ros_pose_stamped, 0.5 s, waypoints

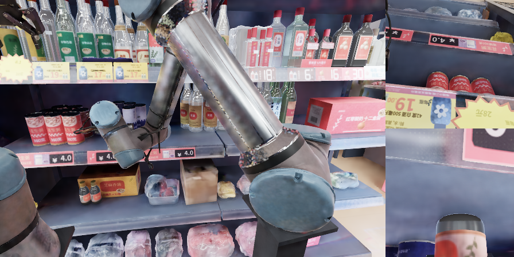R 485 156 -252, 88 5 -47, -6 100 1, 44. L 372 367 66, 45 2 -89, -2 100 2, 88. Camera -330 35 30, 91 -24 -33, -25 -97 0
right_pose: {position: {x: 0.4847, y: 0.1557, z: -0.2515}, orientation: {x: -0.023, y: 0.858, z: 0.017, w: 0.514}}
right_gripper: {position: 0.0439}
left_pose: {position: {x: 0.3724, y: 0.3669, z: 0.0658}, orientation: {x: -0.006, y: 0.973, z: 0.011, w: 0.230}}
left_gripper: {position: 0.0876}

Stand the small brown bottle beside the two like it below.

right_pose: {position: {x: 0.4847, y: 0.1552, z: -0.2382}, orientation: {x: -0.024, y: 0.857, z: 0.018, w: 0.514}}
right_gripper: {position: 0.0040}
